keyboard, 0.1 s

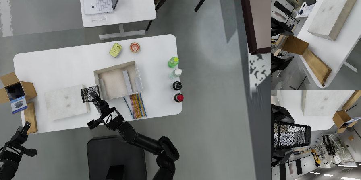R -237 1092 26, -67 36 66, 4 -86 51, 76. L -678 1182 -153, -11 71 69, -80 35 -49, 60. Camera 1366, 1 100 6, 100 -1 0

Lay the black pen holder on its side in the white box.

R> d4 f3 w3 k3 e3 j2 x40 L> x1
